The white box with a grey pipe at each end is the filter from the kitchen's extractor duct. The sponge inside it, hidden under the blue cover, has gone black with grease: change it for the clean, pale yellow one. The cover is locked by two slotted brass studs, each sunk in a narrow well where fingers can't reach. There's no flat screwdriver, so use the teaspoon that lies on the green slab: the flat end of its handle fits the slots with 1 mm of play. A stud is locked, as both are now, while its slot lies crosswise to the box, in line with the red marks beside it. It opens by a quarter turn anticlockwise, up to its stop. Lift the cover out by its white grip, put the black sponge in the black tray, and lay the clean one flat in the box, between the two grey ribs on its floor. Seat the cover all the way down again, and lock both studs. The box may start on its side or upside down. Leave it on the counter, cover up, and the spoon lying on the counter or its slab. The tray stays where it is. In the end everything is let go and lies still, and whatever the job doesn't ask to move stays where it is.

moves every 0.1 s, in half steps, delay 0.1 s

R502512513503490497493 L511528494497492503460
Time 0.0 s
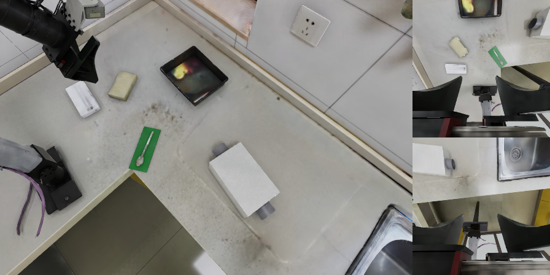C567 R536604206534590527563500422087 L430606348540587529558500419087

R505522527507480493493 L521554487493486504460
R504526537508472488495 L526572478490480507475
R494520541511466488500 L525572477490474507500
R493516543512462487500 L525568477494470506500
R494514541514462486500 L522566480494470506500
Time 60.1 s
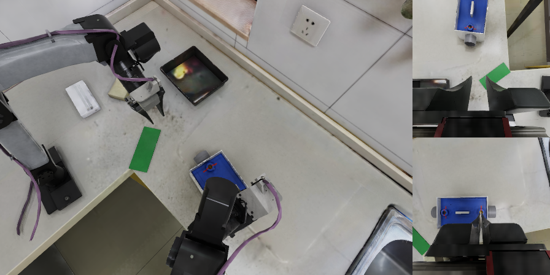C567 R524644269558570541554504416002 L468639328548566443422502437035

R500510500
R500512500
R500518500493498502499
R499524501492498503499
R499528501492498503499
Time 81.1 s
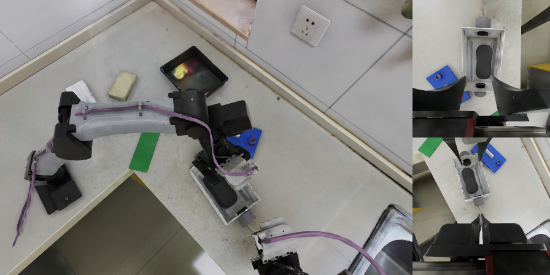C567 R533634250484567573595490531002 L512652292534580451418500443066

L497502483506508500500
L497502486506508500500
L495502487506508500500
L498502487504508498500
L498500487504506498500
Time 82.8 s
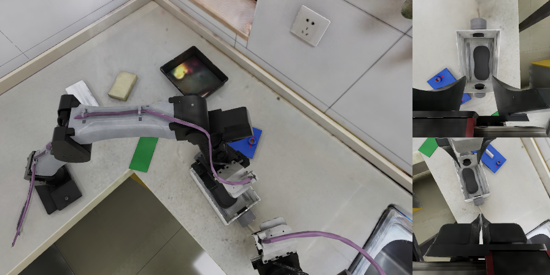C567 R533634250484567573595490531002 L512651290532581451416502447066

L504528490504498504500
L511552480507498507500
L508552480507498507500
L502568477507496513500
L500570486507494513500
L496568490505494513500
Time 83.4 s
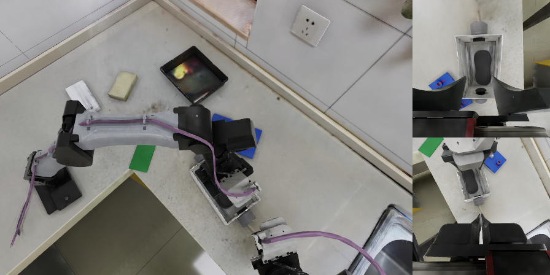C567 R533634250484567573595490531002 L515655286534583455415506448066

L490572493503494514500
L490566496502496513500
L490562496502496513500
L489554495500496511500
L489552495500496511500
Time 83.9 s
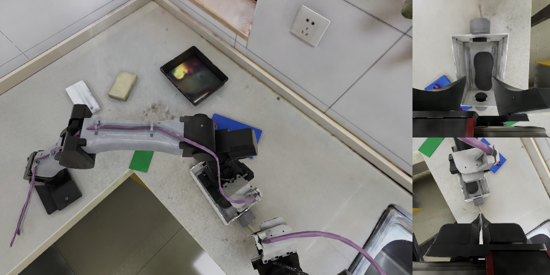C567 R533634250484567573595490531002 L516662286533584457415506447066

L486550495500496511500
L487550496499498510500
L486552495500498511500
L489550495499498510500
L489546495499498510500
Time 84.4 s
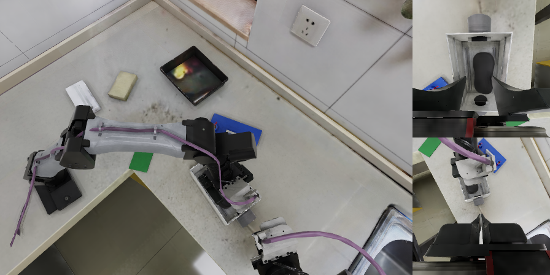C567 R533634250484567573595490531002 L516665286533584457416506447066

L486542495500498511500
L486540495500498511500
L486538495499498510500
L486536495499498510500
L484534496499498510500
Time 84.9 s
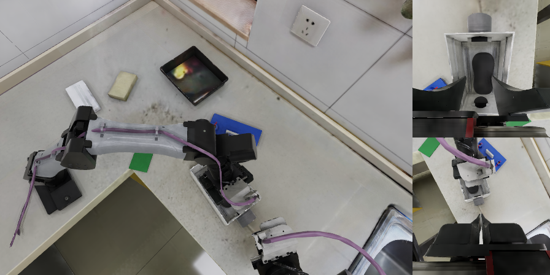C567 R533634250484567573595490531002 L516667286532584457416505447066

L489528497499498510500
L491520497499498507500
L496512499
hold
L500496500
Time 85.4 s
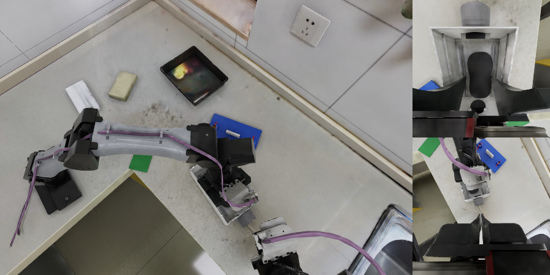C567 R533634250484567573595490531002 L515670285529585457416501446066

hold
hold
hold
L500496500
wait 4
L501496501501500499474
L501496501501500499474
L503496500500500497485
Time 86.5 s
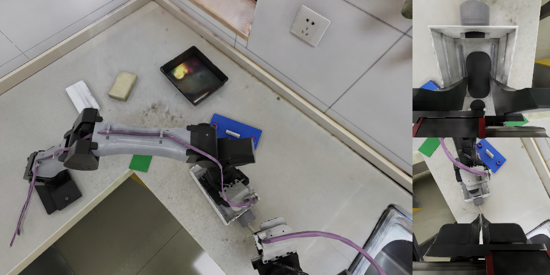C567 R533634250484567573595490531002 L514671285528585457416501446048

L503496500500500497493
L503496500500500497493
L503496500500500497493
L503474500500500494490
L506450500500500489490
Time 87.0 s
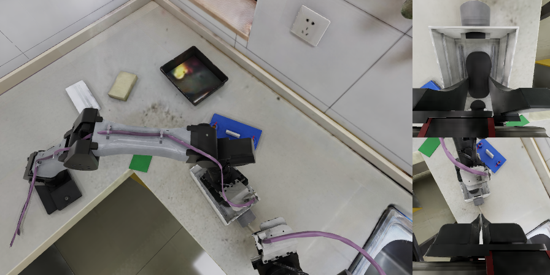C567 R533634250484567573595490531002 L515671285529585457416501446048

L508406500501500479504
L513364501501500470500
L513334507502498463490
L510326512500496462490
L498372540499484475504
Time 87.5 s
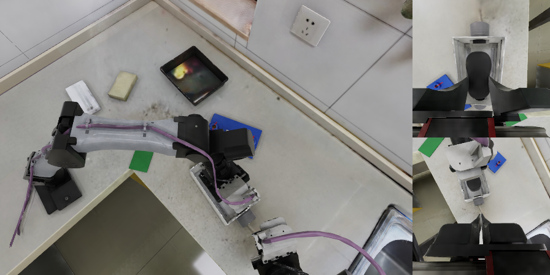C567 R533634250484567573595490531002 L516652285541581457417513446048

L489422570498474487500
L485462574497472497490
L482484594499466504490
L481484595499464504504
L481474590499466501500
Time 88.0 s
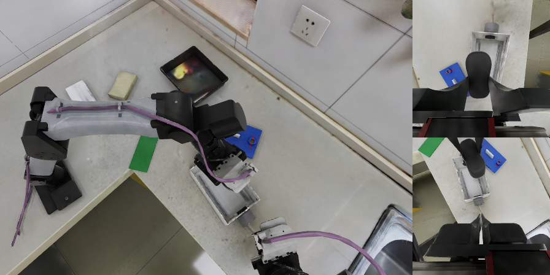C567 R533634250484567573595490531002 L513646296547580463426513434048

L480468594497464500500
L480466597497462500490
L480468591497464500490
L475472593497464503504
L474474594499464504500
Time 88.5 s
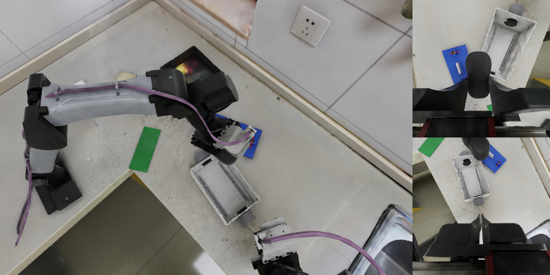C567 R533634250484567573595490531002 L510646313551581471442508419048

L475472590499466501500
L481468595500464500500
L481468598500462500500
L487466592500464500500
L485476597500464500500
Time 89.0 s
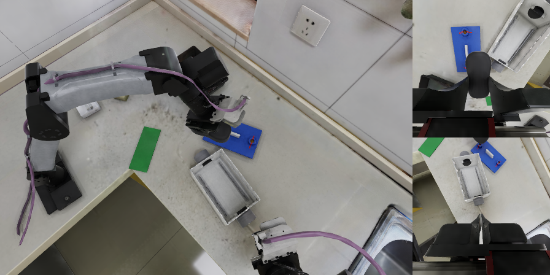C567 R533634250484567573595489531002 L505644329552583481461504408048

L485490599500462500500
L482504594499464504500
L483512597499464504500
L483510599497462503500
L484508595499464501500
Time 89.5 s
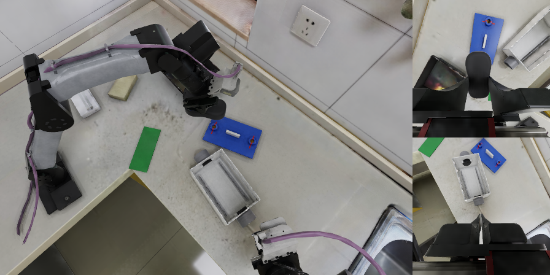C567 R533634250484567573595489531002 L501643345554583492481503402048

L483508599500462500500
L481510601500462500500
L483510597500464497500
L483512599501462496500
L481514601501462496500
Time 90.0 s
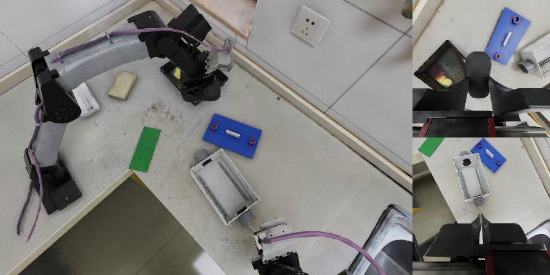C567 R533634250484567573595489531002 L498644362556583503503502400048

L480516597501464496500
L480518600501462496500
L478516604501462496500
L480514600503462494500
L478520601503462494500
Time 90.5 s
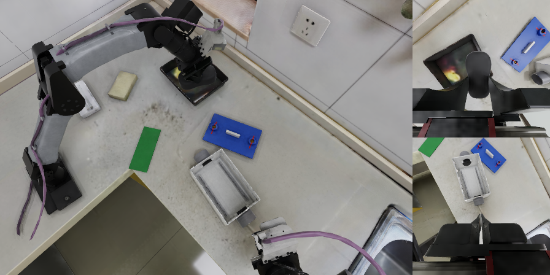C567 R533634250484567573595489531002 L494648378556581515524501403048

L477526600501462496500
L480526588501466499500
L485546563499476504500
L491556541499484507500
L495560526497490509500
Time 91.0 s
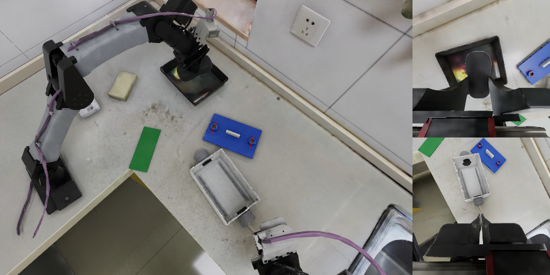C567 R533634250484567573595489531002 L492655389553582523540500408048

L496556524499492507500
L498534523502494504500
L496526521503496503500
L498524520
L495532517502496504500
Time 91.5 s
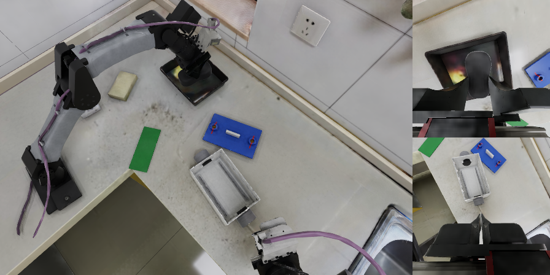C567 R533634250484567573595489531002 L493661391551583523541500409048

L492540512499496507500
L490546510497496509500
L490546510499496507500
L490540510499496507500
L490538510499496507500
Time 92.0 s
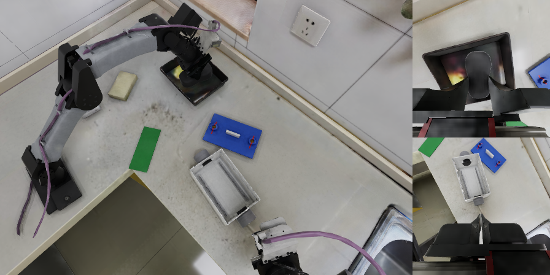C567 R533634250484567573595489531002 L493665391550584523541500409048

L489532509497496506500
L489528512499496504500
L490522510
L490522510
L489520509
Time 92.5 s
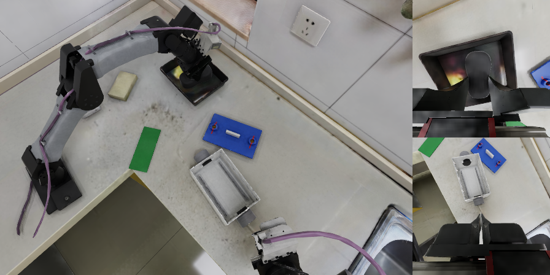C567 R533634250484567573595489531002 L492667391549584523542500409048

L490518510
L492518506
L494514506
L494510506
L496504504
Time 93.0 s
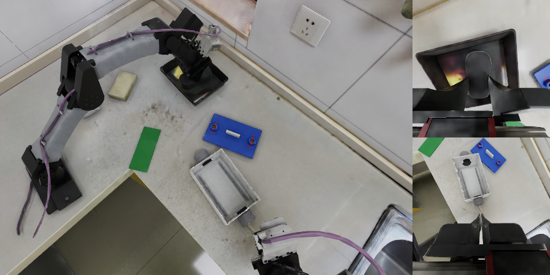C567 R533634250484567573595489531002 L492669391547585523542501409048

L496500504
L499496504
L497496503
L497496503
L499496501
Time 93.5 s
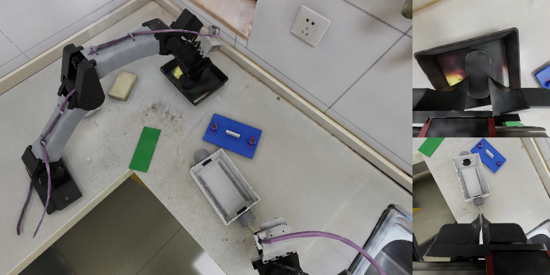C567 R533634250484567573595489531002 L492670392547585523543501410048

hold
hold
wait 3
L500498500500500500520
L500498500500500500520
L500498500500500500513
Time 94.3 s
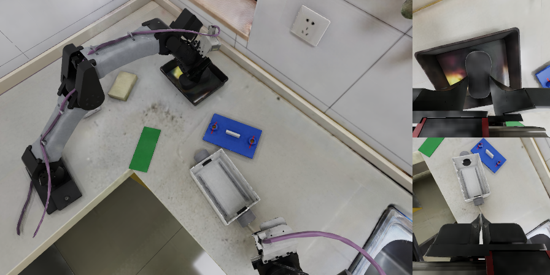C567 R533634250484567573595489531002 L492670392547585523543501410067

L500496500
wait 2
L499452501504500493500
L497406506507500487500
L480380503510494484521
L472356504512490478521
L452380498512482481512
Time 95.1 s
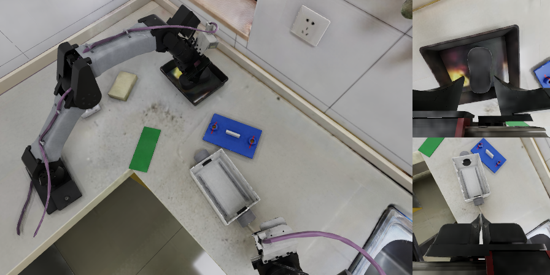C567 R533634250484567573595489531002 L488662392548584525545501411087

L433424492505476489500
L418472485500472497500
L412496485496468502500
L411496487497466500500
L412484491500466500500
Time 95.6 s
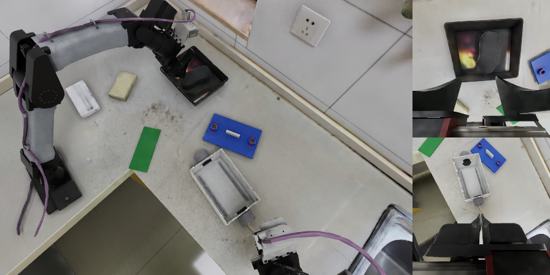C567 R533634250484567573595489531002 L472658389545583532560499420087

L442472494503476497500
L443472496504476496500
L435480493503474497500
L416486489503470500500
L441480499504476498500
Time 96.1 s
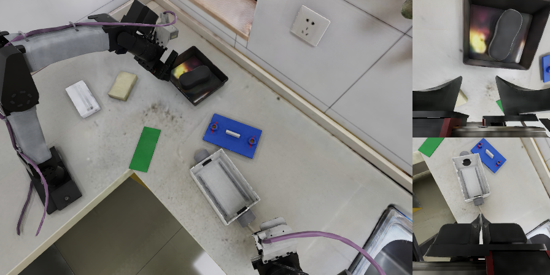C567 R533634250484567573595489531002 L457658387537585538573499431087

L440480496504476498500
L435484493504476498500
L418490488501470501500
L440484496504478498500
L440484496504476498500
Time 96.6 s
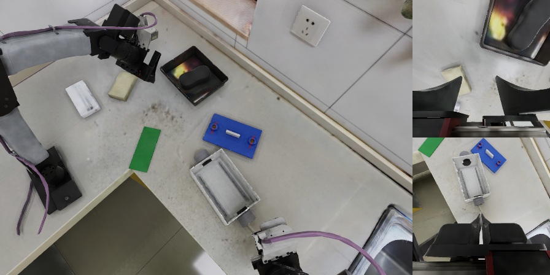C567 R533634250484567573595489531002 L443659385528586542583500444087

L433488492503476500500
L422490489503472500500
L440486496504478498500
L450486497504480498500
L459488497503484500500
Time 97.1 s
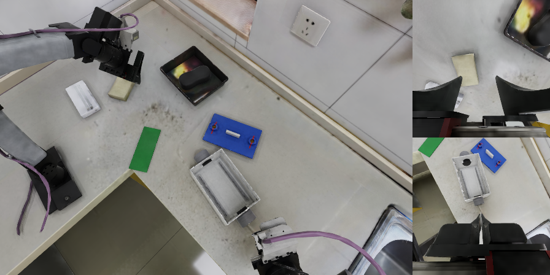C567 R533634250484567573595489531002 L431660383521587544590500457087

L459492494504484501500
L463490495504486501500
L469488495506488500500
L473486499504490498500
L476488499504492498500
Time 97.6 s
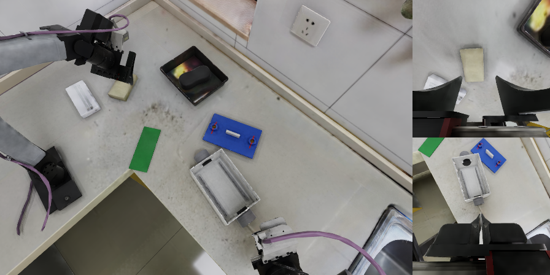C567 R533634250484567573595489531002 L424660382517588545594500465087

L479488499504492498500
L480490498506494500500
L480488498506494500500
L484486499506494500500
L492486500506496500500
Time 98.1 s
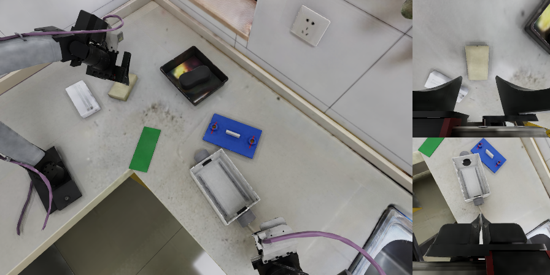C567 R533634250484567573595489531002 L420661381514588545595501468087

L496486502
L496488502
L497488500
L497488500
L497488500
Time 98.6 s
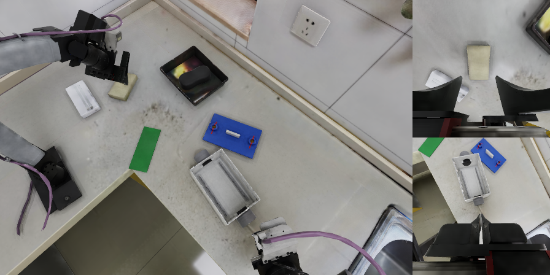C567 R533634250484567573595489531002 L420660381514588546595501469087

L499492501
hold
hold
hold
L502524510
L505542518500502500500
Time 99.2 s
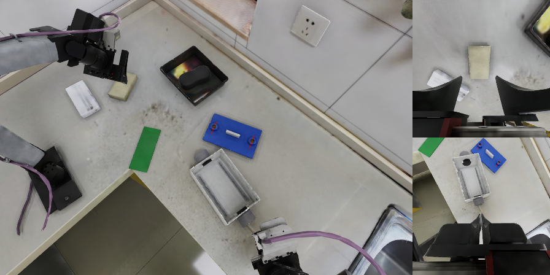C567 R533634250484567573595489531002 L420659382515586549595501470087

L502548516
L499562507490504504500
L497560503490504504500
L500556503492506503500
L500548500492506503500
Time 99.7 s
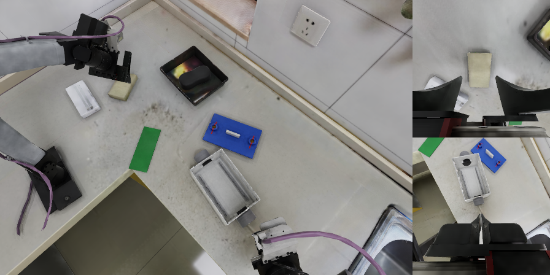C567 R533634250484567573595489531002 L421665386515585551596501471087

L500544497492506503500
L501542496492506503500
L501542493492506503500
L501542493492506503500
L501542493492506503500
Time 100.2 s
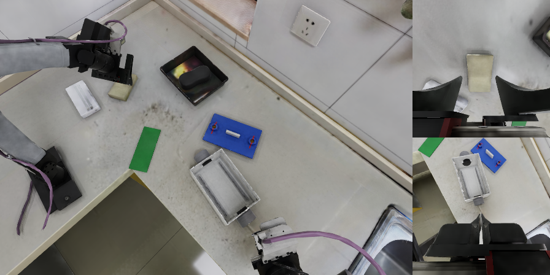C567 R533634250484567573595489531002 L421669386515585550595501470087

L500538494493506502500
L501534493492506503500
L501528493492506503500
L501526493492506503500
L501524493493506502500
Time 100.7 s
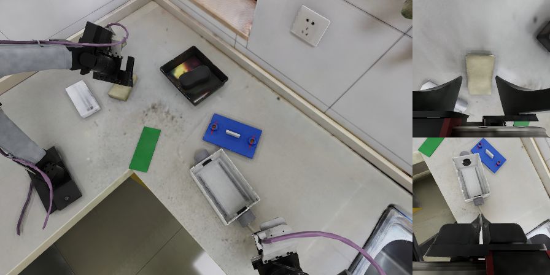C567 R533634250484567573595489531002 L421671386515585550595501470087

L503522494493506502500
L503518494493504502500
L503510497
hold
hold
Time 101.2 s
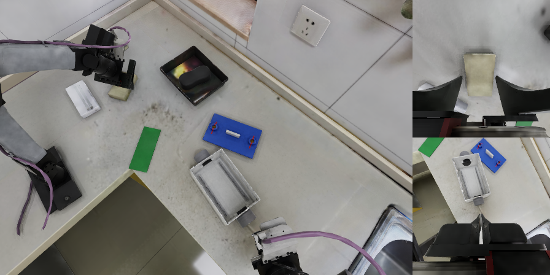C567 R533634250484567573595489531002 L420674386514587547595502468087

L501496501
L502496504
L502496504
L502496504
L502496504
L502496504
L502496504
L502496504
L500498503
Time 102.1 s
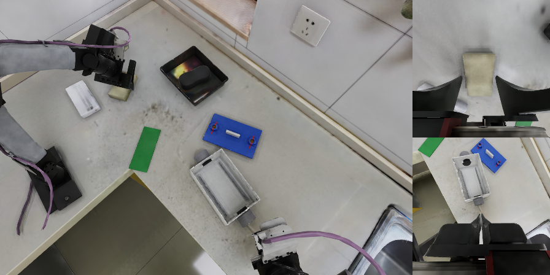C567 R533634250484567573595489531002 L421674386515587547595501468087

hold
hold
hold
L500500500500500500460
L500500500500500500460
L500500500500500500471
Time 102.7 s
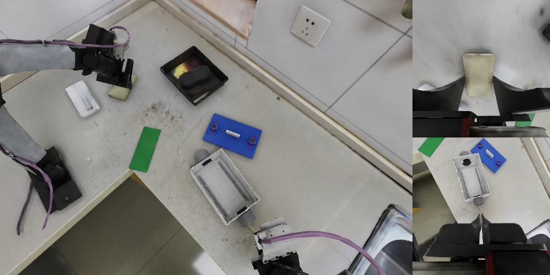C567 R533634250484567573595489531002 L421674386515587547595501468059

L500500500500500500483
L500500500500500500483
L500500500500500500483
L503458497
L507414496500502500490
L524392490507512496490
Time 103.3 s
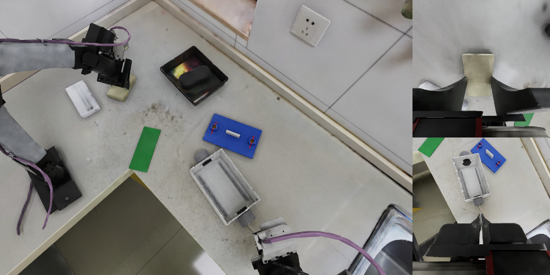C567 R533634250484567573595489531002 L419672383512590542595502468059

L544382486515522493490
L557404466515532493490
L572432447513542493490
L561456450508538494490
L557462443507538496490
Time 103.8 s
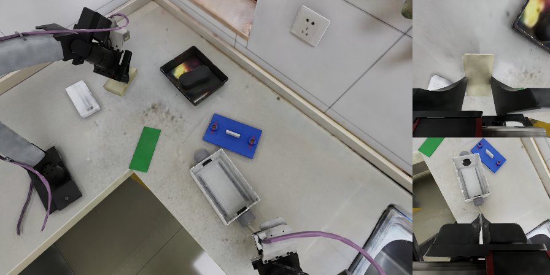C567 R533634250484567573595489531002 L428656379523586545588501453059

L556466435506540497490
L552470439504536498490
L552470434504538498490
L554472432504540498490
L549470439504538496490
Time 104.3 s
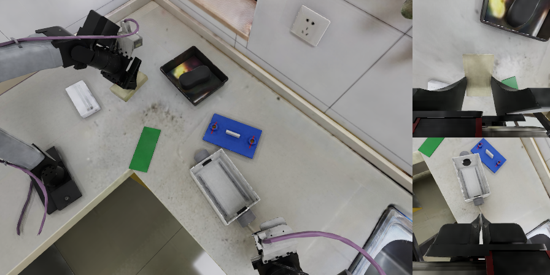C567 R533634250484567573595489531002 L438652369532586540576502435059

L552468436506540494490
L556468435506542494490
L551472441506536494490
L554470438506538494490
L556468435508540494490
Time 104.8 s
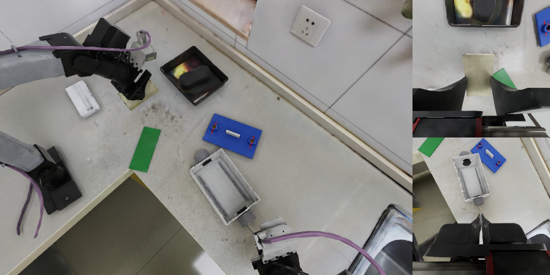C567 R533634250484567573595489531002 L448650359541585533560502420059

L551468444508536494490
L555466442507538493490
L558464439508542491490
L552468445507536493490
L555476439507538493490
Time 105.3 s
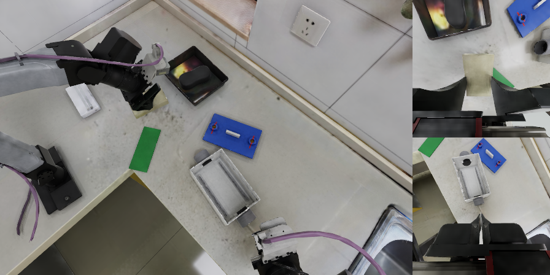C567 R533634250484567573595489531002 L458647349549584524540504408059

L558478436507542493490
L551482444506536494490
L558486442506538494490
L562492438504542496490
L554496444503536497490
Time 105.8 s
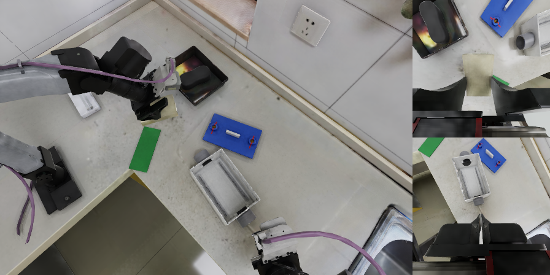C567 R533634250484567573595489531002 L468645339555582516519506402059

L555496439504538496490
L561492436506542494490
L552492442503538494490
L555494439503540494490
L559492435504542496490
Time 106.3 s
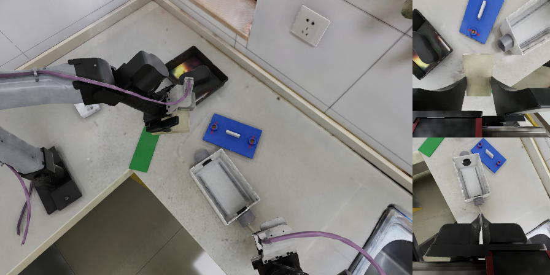C567 R533634250484567573595489531002 L477645330558582505498508400059

L552494439504536496490
L552496434504540496490
L554496432503542497490
L547496439503538497490
L549498434503540497490
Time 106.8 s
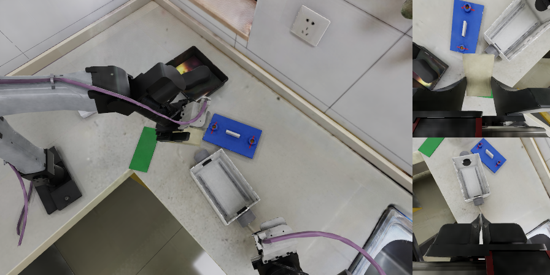C567 R533634250484567573595489531002 L488645319559581494475510404059

L552496428503544497490
L547496437501538496490
L546500431501540496490
L551500427503544497490
L544500434503538497490
